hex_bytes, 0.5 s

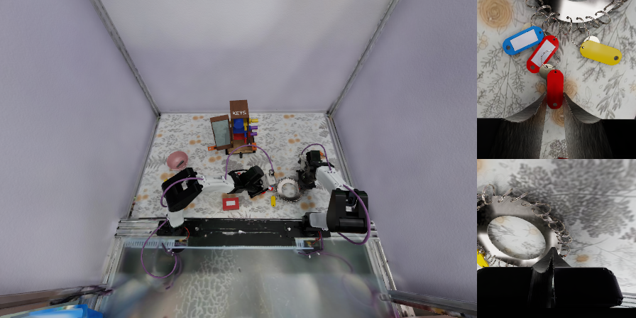R 304 931 365, -9 98 18, 100 9 2, 0. L 89 937 356, 63 76 15, 24 0 -97, 22. Camera 957, -2 86 51, 100 2 0

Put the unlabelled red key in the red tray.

8037FC8038007EE801FFF79D7DC7AD8087FD7F8FFF
